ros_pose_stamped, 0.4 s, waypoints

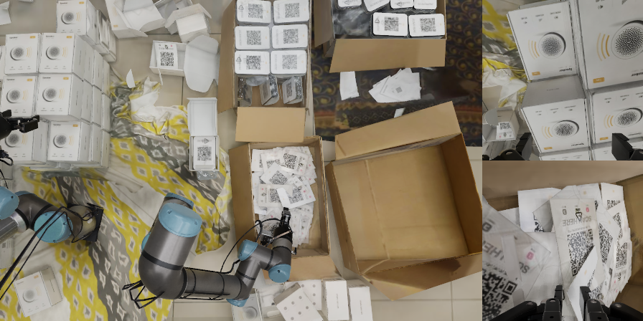R 210 -670 85, 68 -5 -74, 74 -3 68, 22. L 375 263 441, 49 1 -87, 1 100 2, 88. Camera 250 -476 1529, 10 2 -100, 18 -98 0
right_pose: {position: {x: 0.2099, y: -0.6699, z: 0.0853}, orientation: {x: 0.674, y: 0.643, z: 0.244, w: 0.269}}
right_gripper: {position: 0.0223}
left_pose: {position: {x: 0.3750, y: 0.2630, z: 0.4408}, orientation: {x: 0.005, y: 0.968, z: 0.007, w: 0.251}}
left_gripper: {position: 0.0876}

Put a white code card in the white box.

right_pose: {position: {x: 0.2255, y: -0.6708, z: 0.0789}, orientation: {x: 0.673, y: 0.643, z: 0.245, w: 0.270}}
right_gripper: {position: 0.0228}
